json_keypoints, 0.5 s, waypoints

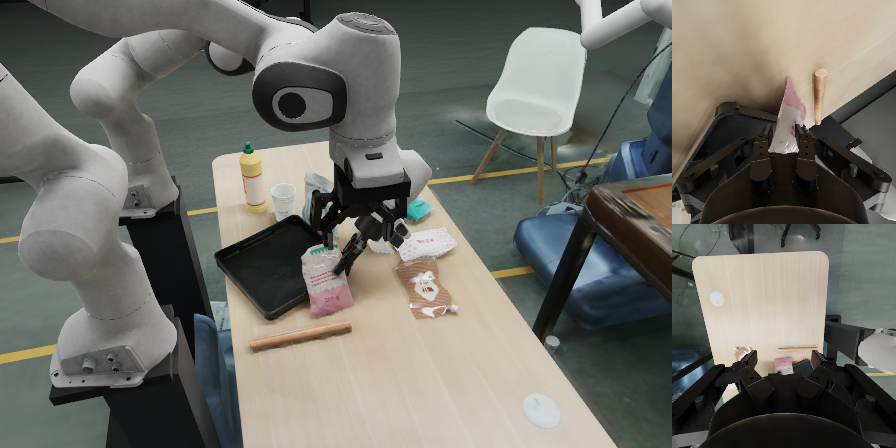R 403 -351 418, 0 0 -100, -100 2 0, 85. L 447 -71 83, -67 -19 -72, -26 -84 47, 35. Camera 232 -887 909, 19 75 -63, 97 -25 0
{"right": {"points": [403.2, -350.6, 538.0, 455.3, -351.9, 417.8, 350.4, -349.4, 418.1]}, "left": {"points": [526.6, -48.5, 169.7, 439.3, -94.7, 96.2, 453.9, -48.2, 70.3]}}

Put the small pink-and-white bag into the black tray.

{"right": {"points": [403.8, -350.9, 538.0, 455.8, -352.1, 417.8, 350.9, -349.6, 418.2]}, "left": {"points": [526.2, -47.8, 169.7, 443.4, -79.3, 88.1, 448.7, -62.2, 78.7]}}
